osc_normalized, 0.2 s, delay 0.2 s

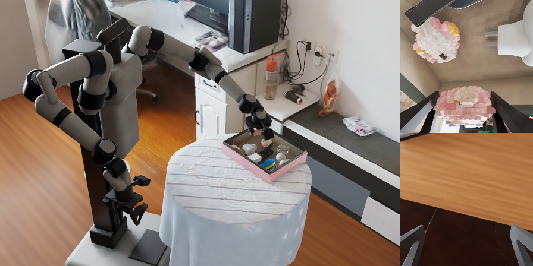R 247 -453 179, -1 0 -100, 98 -22 -1, 89. L 486 325 75, -13 32 -94, -73 -67 -13, 55. Camera 846 -1387 1249, -29 77 -56, 94 35 0

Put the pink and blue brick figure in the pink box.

[0.000, 0.000, 0.000, 0.000, 0.000, 0.000, -0.98, -0.008, -0.004, -0.046, 0.000, 0.001, 0.000, -0.08]
